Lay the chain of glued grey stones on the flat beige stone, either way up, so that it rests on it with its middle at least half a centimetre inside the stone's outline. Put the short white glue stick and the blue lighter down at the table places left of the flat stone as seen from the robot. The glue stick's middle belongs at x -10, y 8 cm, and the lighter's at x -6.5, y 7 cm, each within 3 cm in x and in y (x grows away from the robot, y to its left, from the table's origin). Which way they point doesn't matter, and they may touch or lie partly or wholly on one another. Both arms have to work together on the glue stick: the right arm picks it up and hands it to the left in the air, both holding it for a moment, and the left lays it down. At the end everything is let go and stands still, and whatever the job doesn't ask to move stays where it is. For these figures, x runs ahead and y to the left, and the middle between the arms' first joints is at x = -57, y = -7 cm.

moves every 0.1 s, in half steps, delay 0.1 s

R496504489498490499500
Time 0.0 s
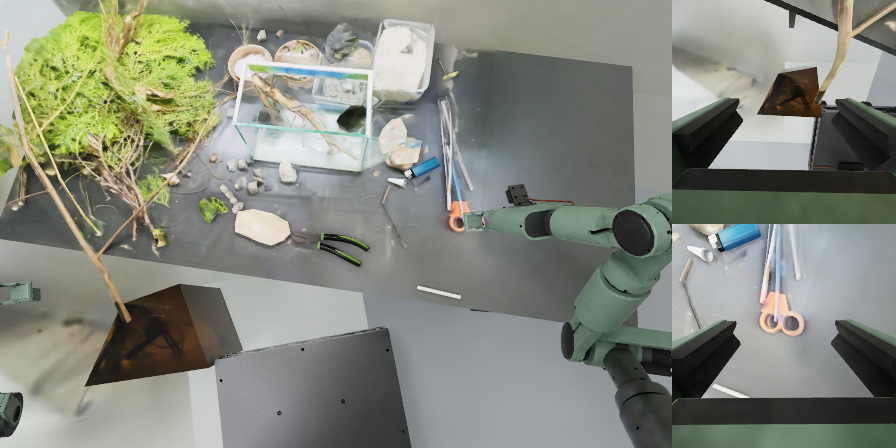C578 R575683294491596527599505516077e605666236 L353682250498600500598502519077e346658205

R495506483498482496500
R488514461495462491492
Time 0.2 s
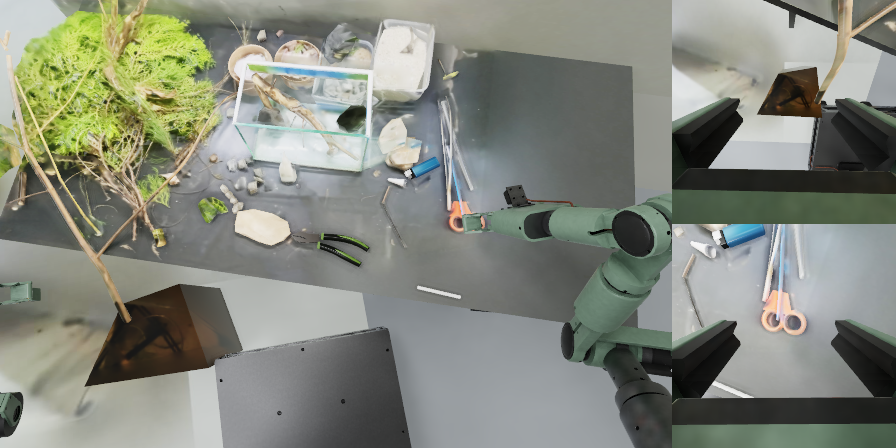C578 R574684293490596526598504521077e605666235 L354681250498600500598502519077e346658205

R481520441492444488492
R479524431490436487488e546490494
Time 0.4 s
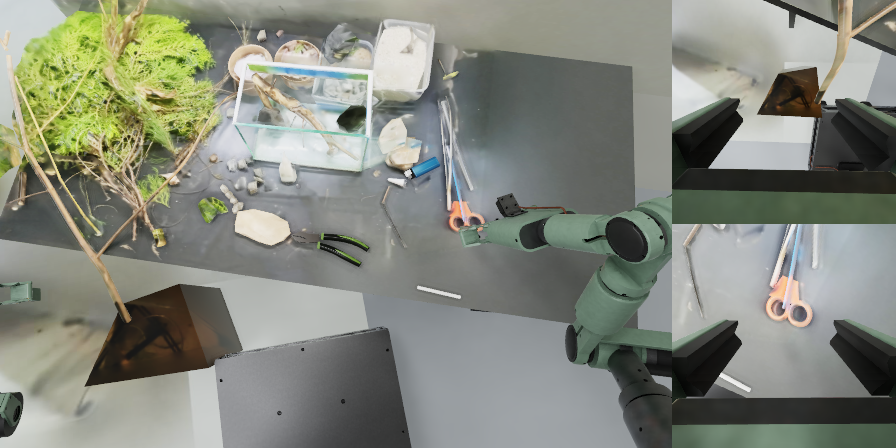C578 R572686288490597522593501537072e608666235 L354681250498600500598502519077e346658205

R477526427489430486494e547486500
R477526424489428486491
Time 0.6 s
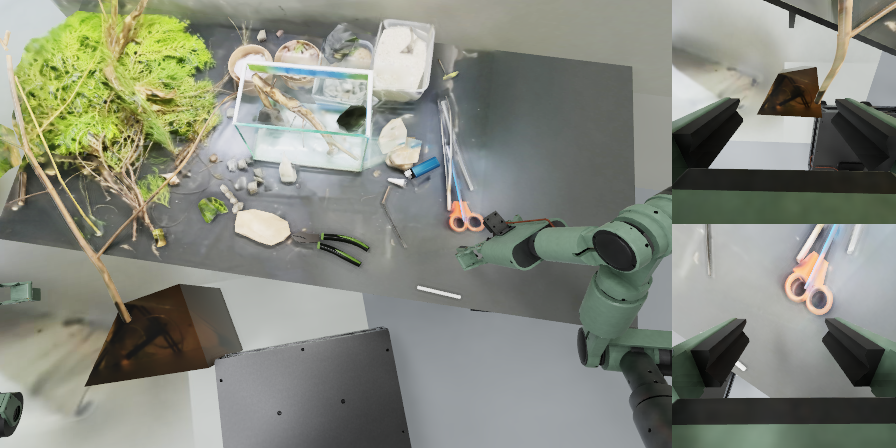C578 R570688281490598517584499554065e611665234 L354681250498600500598502519077e346658205

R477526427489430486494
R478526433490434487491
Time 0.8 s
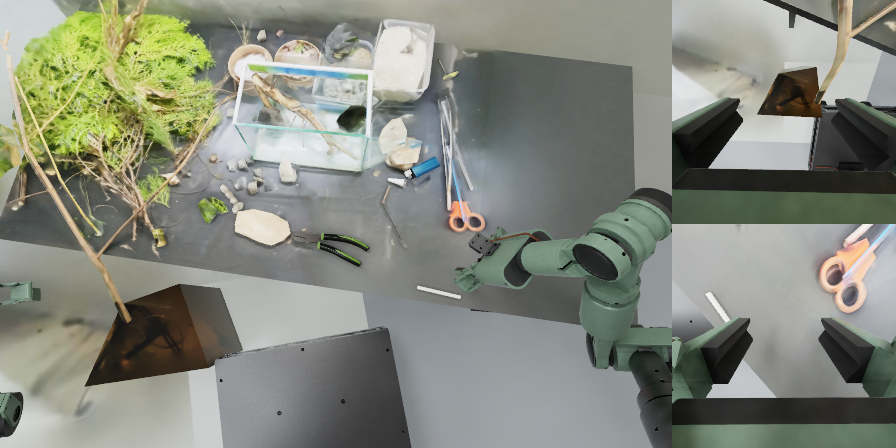C578 R567692270493599508561498580058e614665234 L354681250498600500598502519077e346658205

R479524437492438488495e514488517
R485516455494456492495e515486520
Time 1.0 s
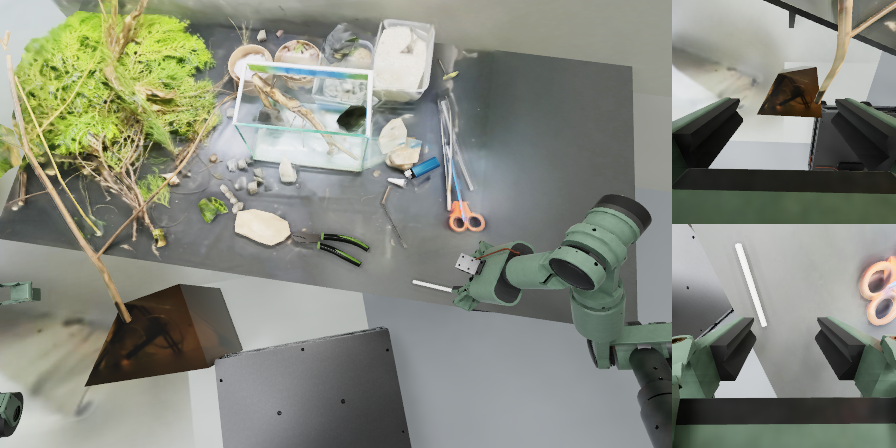C578 R565694265496600504544499590055e614665234 L354681250498600500598502519077e346658205

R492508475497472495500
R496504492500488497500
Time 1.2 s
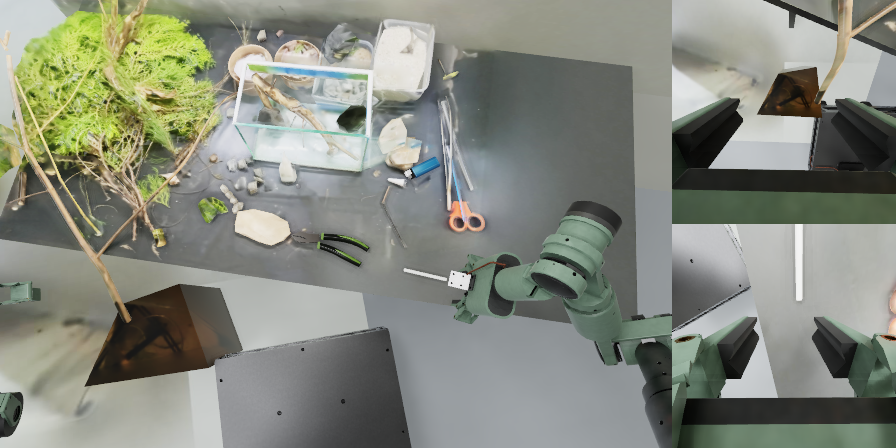C578 R564696258500600500525500597050e616663236 L354681250498600500598502519077e346658205

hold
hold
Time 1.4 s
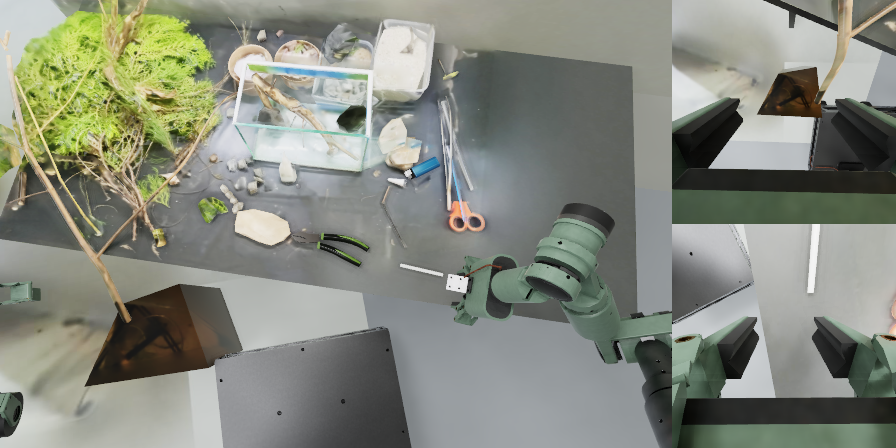C578 R564697257501600500522500597050e616663237 L354681250498600500598502519077e346658205

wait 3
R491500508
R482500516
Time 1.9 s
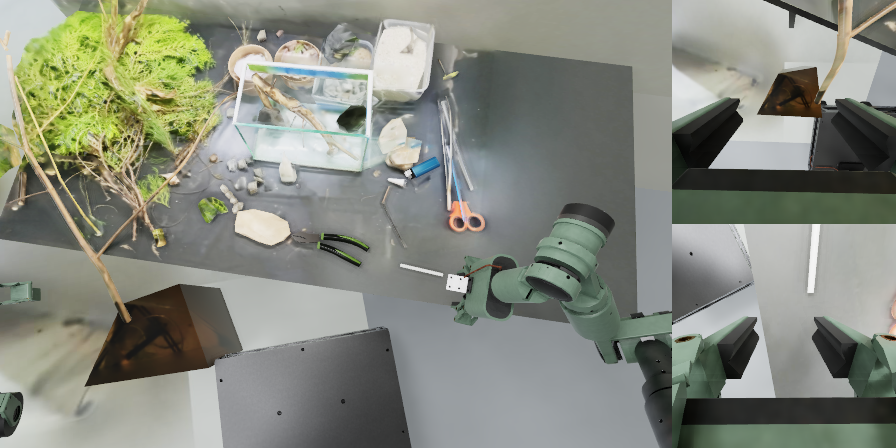C578 R563697258501600500522500598050e616663237 L354681250498600500598502519077e346658205

R468498533
R456498544e472484547
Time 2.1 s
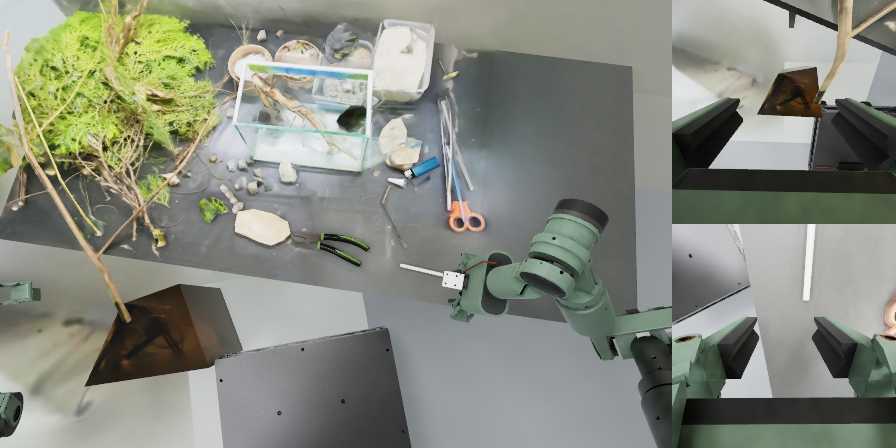C578 R561697260501600500522500598050e614662239 L354681250498600500598502519077e346658205

R462498536e483482540
R477498525
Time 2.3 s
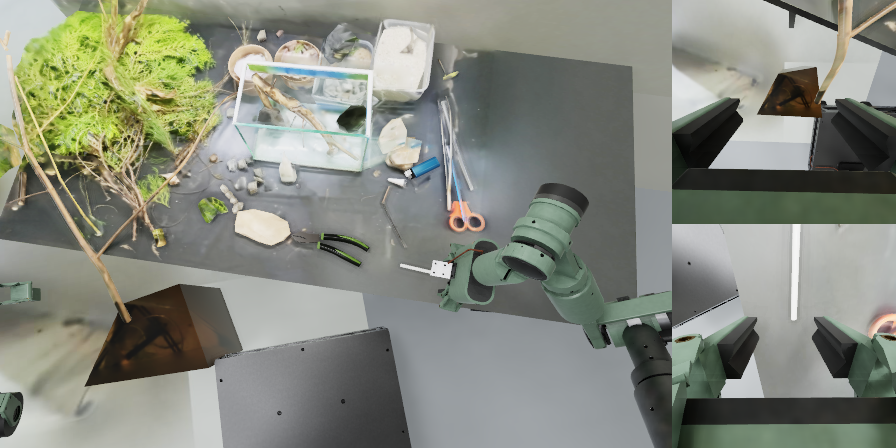C578 R557697263500600500522500598050e611661243 L354681250498600500598502519077e346658205

R490498512
R497500503
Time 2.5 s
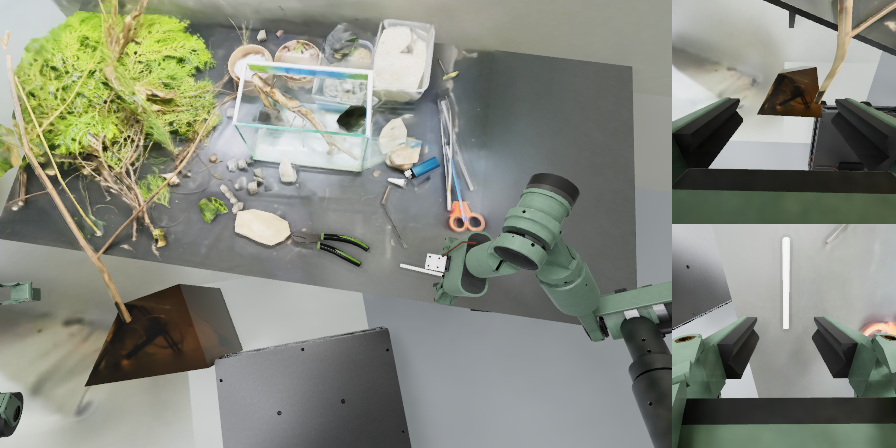C578 R555696266500600500522500598050e610660246 L354681250498600500598502519077e346658205

hold
hold
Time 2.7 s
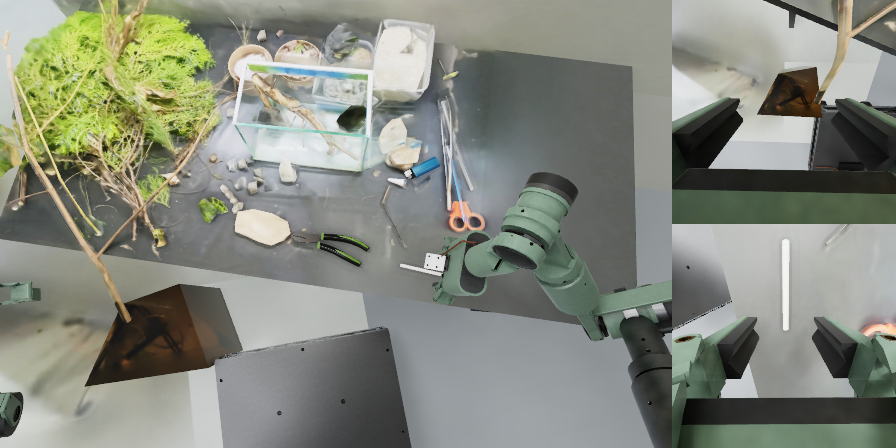C578 R554696267500600500522500598050e609660246 L354681250498600500598502519077e346658205

R500504500499500502493
R499508502499500502493
R500518500500500500483
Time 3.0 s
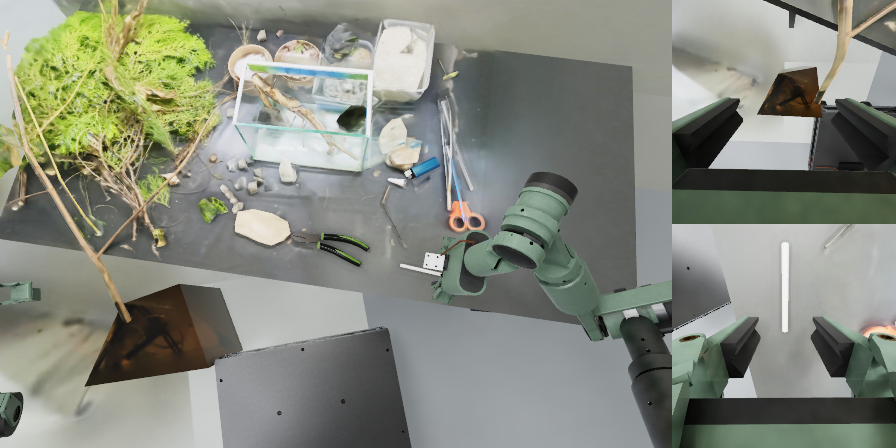C578 R554696267500600500522500598047e609660246 L354681250498600500598502519077e346658205

R500524500500500500489
R500528500498500499484
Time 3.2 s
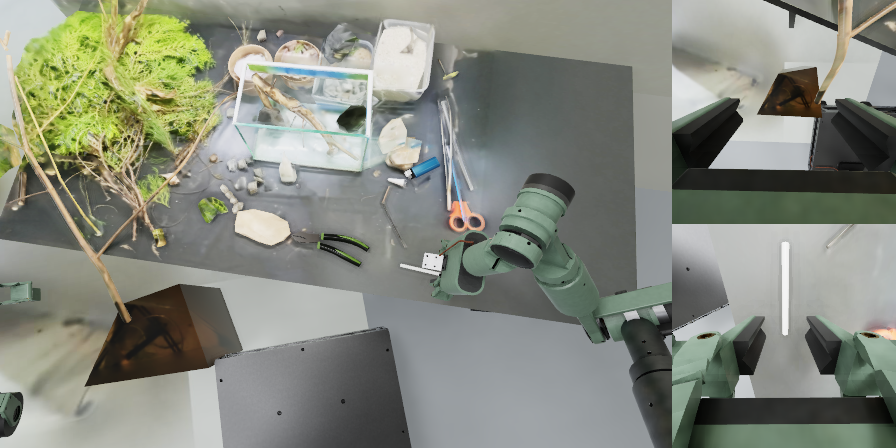C578 R553698267499600500522500598038e610661245 L354681250498600500598502519077e346658205

R502530501498500499493e519500490
R500526500500500500495e519500490
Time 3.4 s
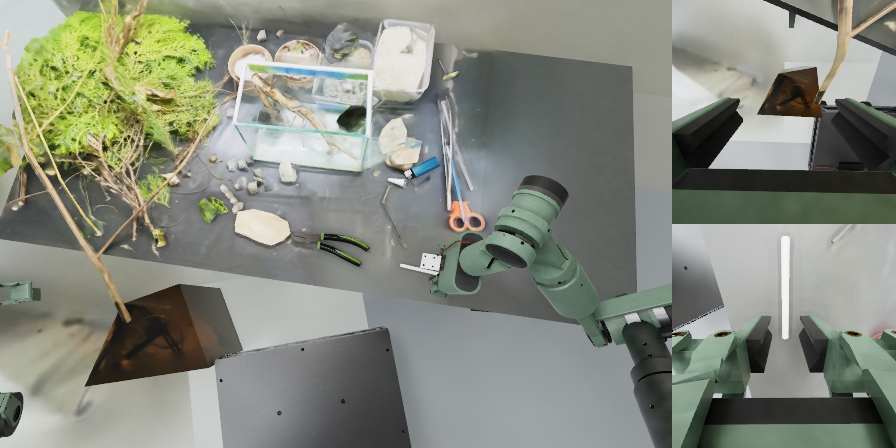C578 R553701267500600499522501598026e611661244 L354681250498600500598502519077e346658205

R501520498
R501512498
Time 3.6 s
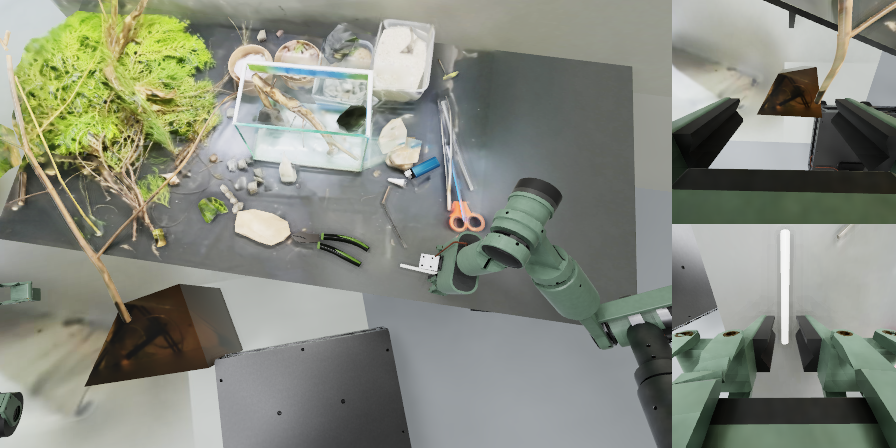C578 R553704267500600499521501598020e613661243 L354681250498600500598502519077e346658205

hold
hold
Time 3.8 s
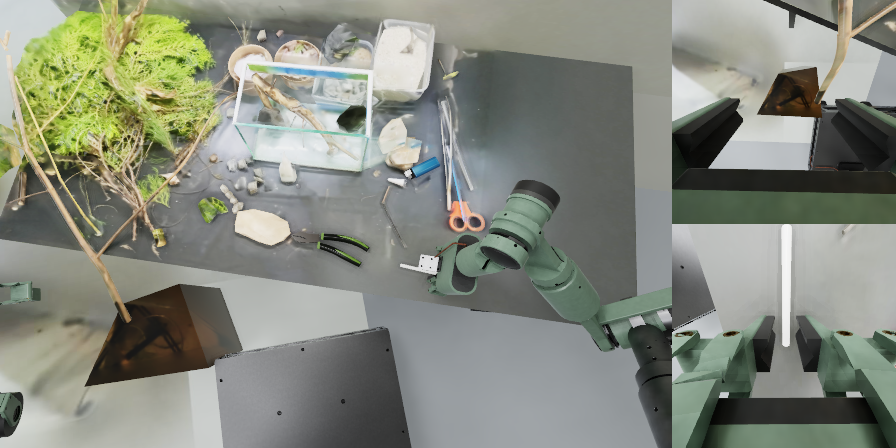C578 R553705267500600499522501598020e613661242 L354681250498600500598502519077e346658205

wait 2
R500504500
hold
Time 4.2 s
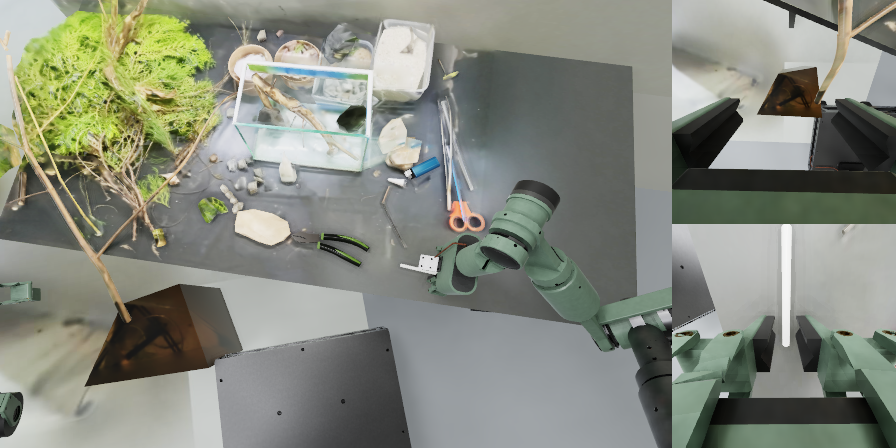C578 R553706267500600499521501598020e613661242 L354681250498600500598502519077e346658205

R500502500
R500504500
